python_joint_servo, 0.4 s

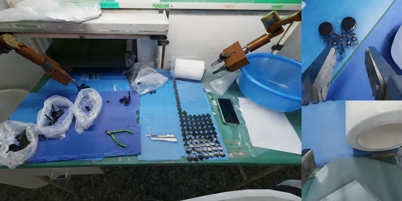R joints 23 48 -70 -62 29 -50 71, 710 -480 120, 23 62 -75, 94 -34 1, 64. L joints -34 49 60 -84 19 -29 -129, 746 275 89, 24 -38 -89, -84 -54 1, 22. Base. Head -10 48. Camera 119 -9 582, 66 -13 -74, -17 -98 2
right.servo_j([0.405, 0.845, -1.223, -1.089, 0.499, -0.875, 1.244])
right.gripper.move(0.064)
left.servo_j([-0.599, 0.854, 1.054, -1.473, 0.329, -0.499, -2.243])
left.gripper.move(0.022)
base.move(0.000, 0.000, 0.000)
head.move(-0.176, 0.836)

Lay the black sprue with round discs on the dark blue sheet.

left.servo_j([-0.603, 0.840, 1.066, -1.455, 0.350, -0.535, -2.251])
head.move(-0.175, 0.835)
